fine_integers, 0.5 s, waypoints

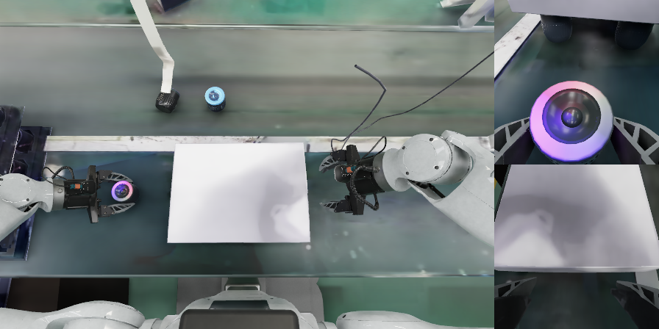R 292 -194 157, 0 53 -85, 100 1 0, 78. L 292 321 28, 14 -75 -64, -98 -18 0, 57. Camera 150 -7 847, 27 0 -96, 1 -100 0
29152,-19381,15721,-19005,-19129,-5409,7808,29186,32057,2848,18789,-15642,8787,5723

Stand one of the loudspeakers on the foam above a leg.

29147,-19365,15707,-19001,-19129,-5409,7880,29151,32067,9527,18786,-15649,8800,1670
